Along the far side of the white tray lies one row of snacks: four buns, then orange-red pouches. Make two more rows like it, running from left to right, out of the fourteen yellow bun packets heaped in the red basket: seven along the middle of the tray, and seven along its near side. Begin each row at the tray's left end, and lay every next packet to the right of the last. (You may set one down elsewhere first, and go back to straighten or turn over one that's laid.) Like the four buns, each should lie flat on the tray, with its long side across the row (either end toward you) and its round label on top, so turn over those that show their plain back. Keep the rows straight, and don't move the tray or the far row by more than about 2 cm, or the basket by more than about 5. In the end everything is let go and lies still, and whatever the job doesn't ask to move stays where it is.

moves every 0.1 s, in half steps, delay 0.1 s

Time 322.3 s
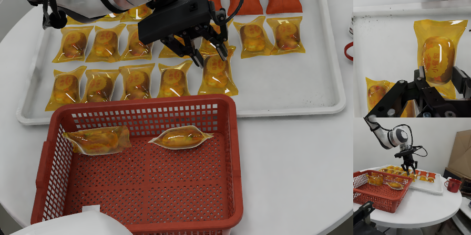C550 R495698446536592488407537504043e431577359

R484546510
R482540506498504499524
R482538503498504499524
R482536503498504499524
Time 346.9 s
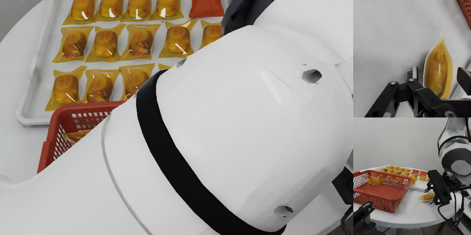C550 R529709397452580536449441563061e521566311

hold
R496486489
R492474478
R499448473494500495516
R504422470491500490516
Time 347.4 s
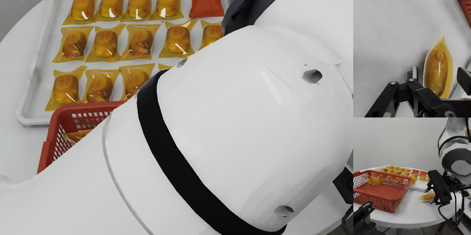C550 R529709397452580536449441563062e521565312

R504410470475500471513
R500408472457502454500
R489420478444504443500
R478428489440504437500
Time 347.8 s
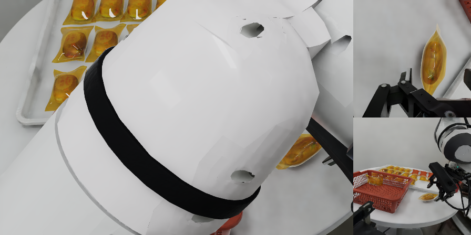C550 R533702395463589527441455567077e513556316

R473442498441506433500
R477456499444508433500
R483478496450510438500
R488496493455510444500
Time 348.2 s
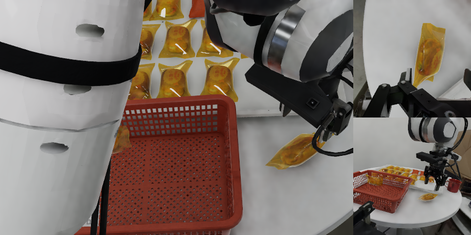C550 R530695399496600498432499573077e490545333

R497504482468510463500
R508506481480510481500
R518508478489510491500
R520508475493510496500
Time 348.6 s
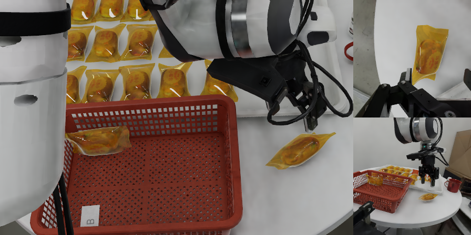C550 R527694400516598485434522572077e475545341

R515506476493510499500
R505506481494508501500
R500504487496506502500
R498504493
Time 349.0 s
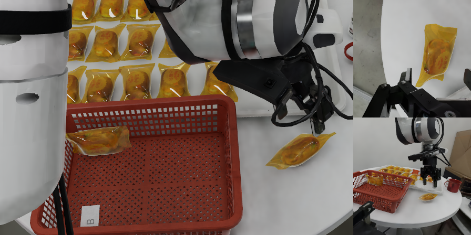C550 R530694398517597482436525573077e475546342

R497502497
R496502499
R496500502
hold
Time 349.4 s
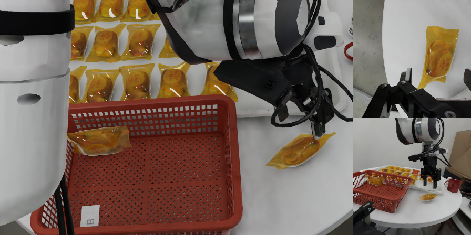C550 R530695397516597481437525574077e476546342

hold
hold
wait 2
R494516513491512490500
R487532528483524480500
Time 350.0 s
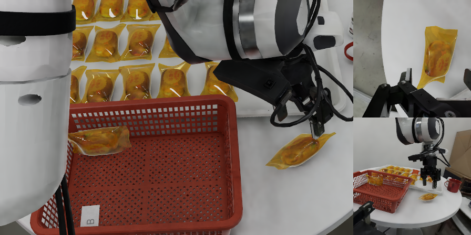C550 R529695397516597480438525574077e476547342

R492558522483522480500
R501582514487514484500
R518592497493506489500
R531588484496504492500
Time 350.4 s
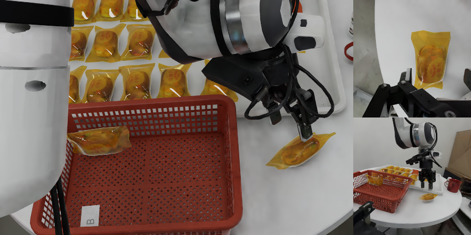C550 R526701399519594472447534578077e473553348

R533564488499502494500
R525542498
R516520506505500497460
R509506510505498497460
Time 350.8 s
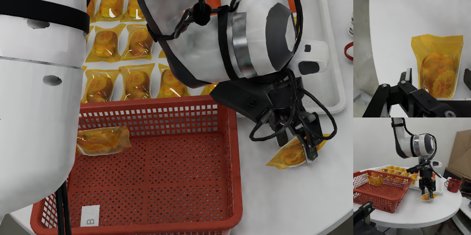C550 R529711396520593468449537577075e474561352

R505498509505498497460
R505498507505498497460
R503496505504498498460
R502496504504498498460
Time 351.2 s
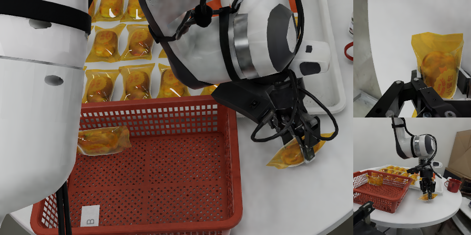C550 R530711396520593469449537577050e475561352

R502496504504498498460
R500494503504498498460
R500494503
R499492502
R499490502
R497490500
R496478499
R494466495
R495436503
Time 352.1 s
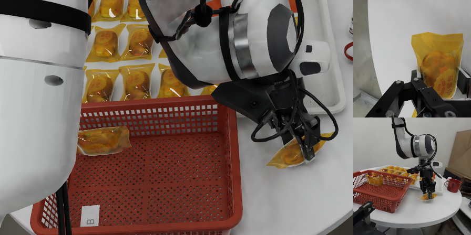C550 R530711396520593469449537577050e474561352

R495406509
R492414504
R489434494
R487460484
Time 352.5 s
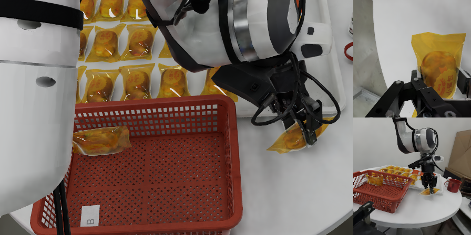C550 R531703400521593471449536578050e474557350

R488480480
R491488480
R491488482
R492486488
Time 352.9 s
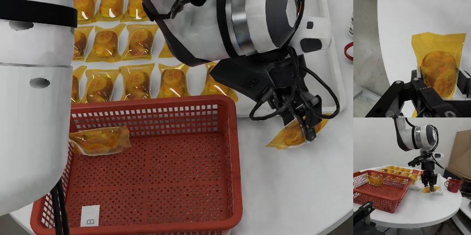C550 R530701399521593470450536578050e473554349

R494486495
R497490500
R500496503
hold
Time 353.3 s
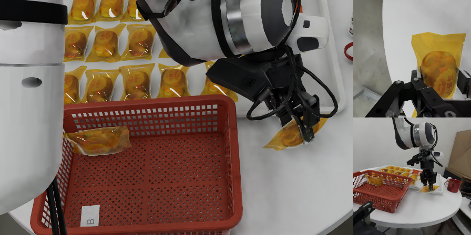C550 R529699397522593470449537577050e471552348

R502506504
R502508504
R500506503
R500506503
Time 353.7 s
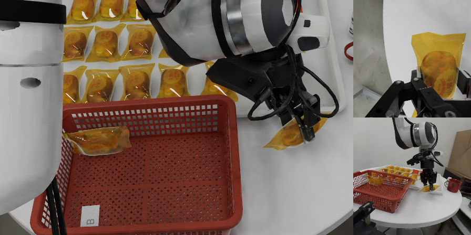C550 R529699397522593470448537577050e471552348

R500506503
R500506503
R500506503
R502506501
R502506501
R500506503
R500504503
R502502504
R502502504
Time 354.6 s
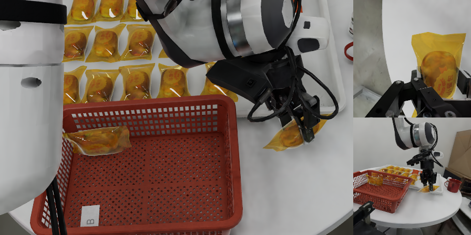C550 R529699397521593471448536577050e471552348

R502500504
R502500504
R502500504
hold
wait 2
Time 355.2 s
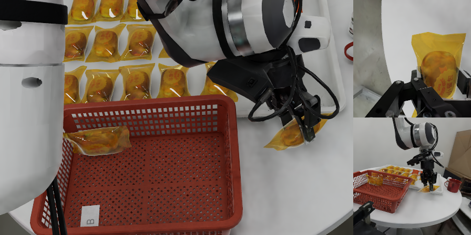C550 R529699397521593471448536578050e472552348

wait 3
R492488519502490510490
R485476540506480521490
R475476570512464536490
R471476591517450545490
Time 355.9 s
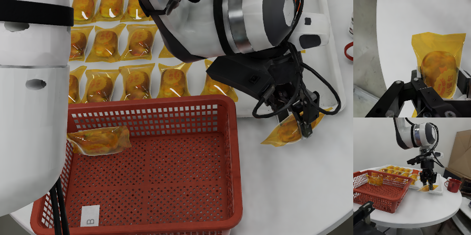C550 R528699402518595474441531575050e474553347

R469478599522442549490
R468480601523438550490
R467488602527436549490
R464498606530436546490
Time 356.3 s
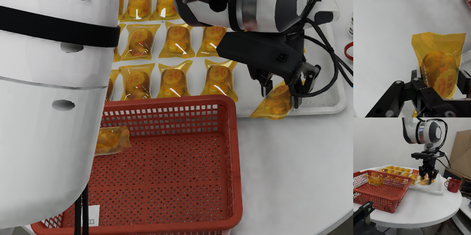C550 R523696417499599489417505556050e484554344

R463510610534436544490
R462518611538434542490
R463534607539440538490
R464550600537446534490
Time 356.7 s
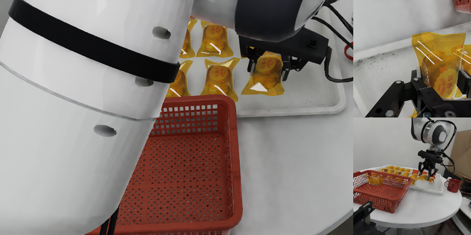C550 R517695432478598503406478525050e495561342

R472570571525464523490
R477582543514478514490
R482576524505490507490
R483560514500494503490
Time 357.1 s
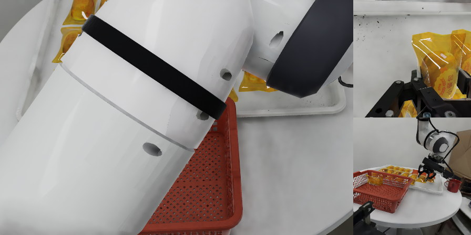C550 R514703442465593512406465504050e502574342

R487538513
R491524511
R494514508498498496516
R493510505498498496516
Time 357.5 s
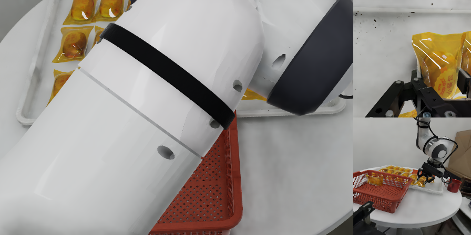C550 R513709443463592512407463502050e503580344

R492508504498498496516
R493508502498498496510
R492508501
R492508501
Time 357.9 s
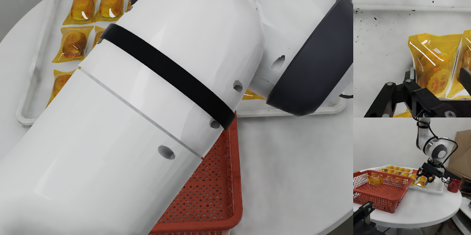C550 R513709443463592512407463502066e503580344

R492508501
R497508500
R501506498
R505504497
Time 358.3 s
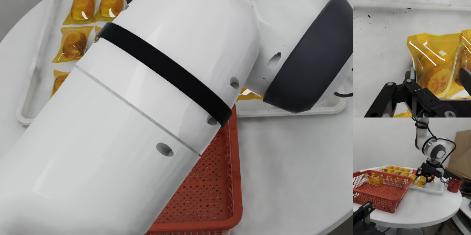C550 R512710444464593512407464501066e502581344

R507502498
R504500498
R500488487
R495476478
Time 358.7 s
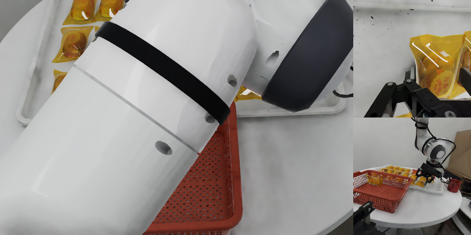C550 R512710443465593511407465501066e502580345

R490444471497508500500
R485410464494514501500
R463378451488532498484
R441356440487548497484
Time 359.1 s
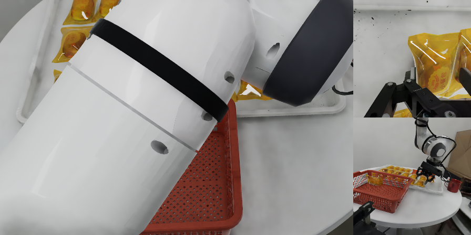C550 R513706443466593513406466505065e501576344

R411358423483564496487
R392370408481574495500
R370396387480584493500
R360416371480592493500
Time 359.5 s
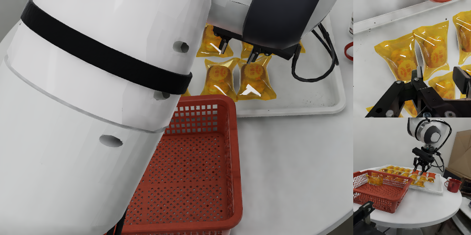C550 R503689441472594517412468535050e493557340

R349442359481598495500
R344460352484602494500
R344480352488602495500
R346496354493604496500
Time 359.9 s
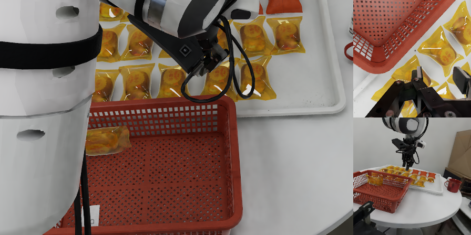C550 R481682428483596521438473574050e476540336

R354520363496602499500
R365540372500600500500
R398560400500578500500
R431574424500560500500
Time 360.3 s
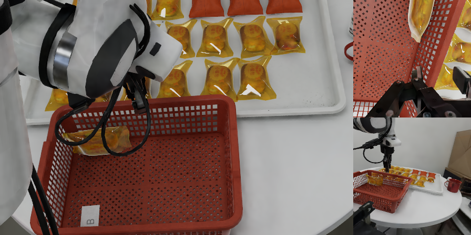C550 R458686413495597525481475595050e457535336

R472558453499536502500
R500542472497522500500
R513522482497512500500
R508508491499508502500
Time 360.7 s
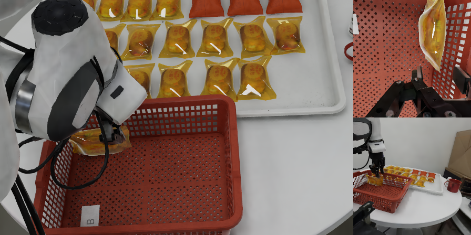C550 R451694406501597526498474597050e449538340

R501502493499506502500
R496502492
R495502491
R494502492
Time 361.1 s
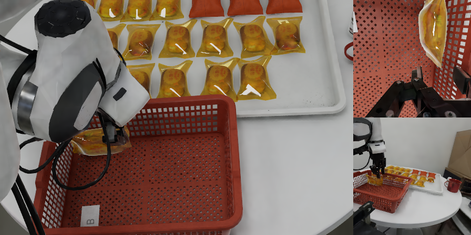C550 R452694406501597526501474597050e449539340

R494502492
R495502493
R498502493
R498502493
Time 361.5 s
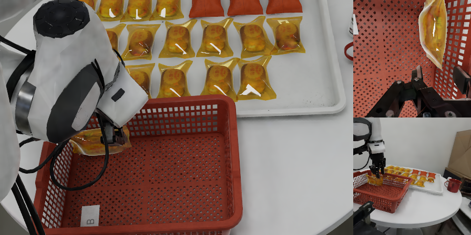C550 R452694406501597526501474597050e449539340

R499502494
R499500494
hold
hold
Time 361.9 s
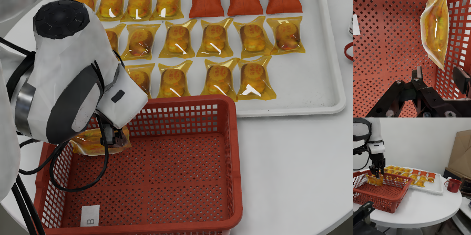C550 R452695405501597525501474597050e449539340

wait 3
R499504502
R500510503
R499510504
R501516506
R501520508
R502520510
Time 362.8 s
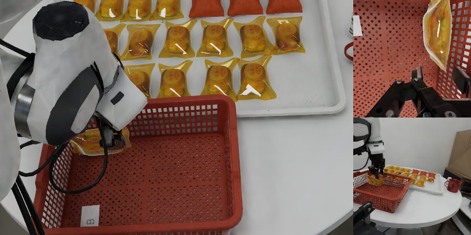C550 R451696405501597525501475597050e449539341

R503522515
R505524519
R505522522
R505524522
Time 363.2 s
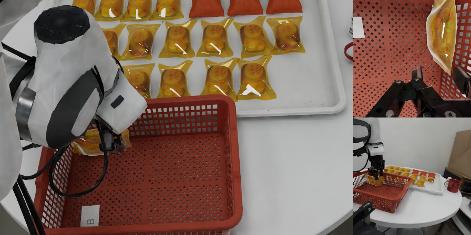C550 R451698404501597524501476597050e449541342

R505524522
R505522522
R506524521
R507524519
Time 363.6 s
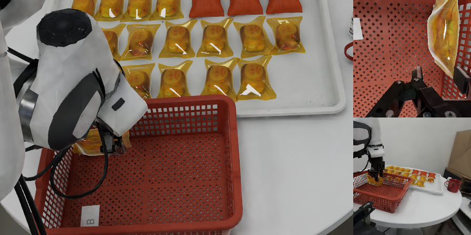C550 R450700404500597523502477597050e449542344

R507524519
R507526519
R506526518
R506526518506498499500
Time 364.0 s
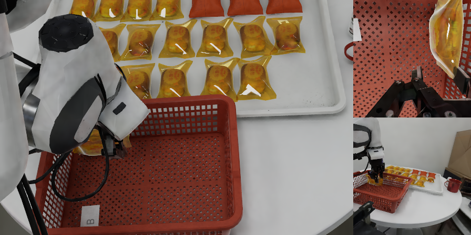C550 R450702404500597523502477597050e450544345

R507526516
R507530514
R507532511
R505534509504494498500
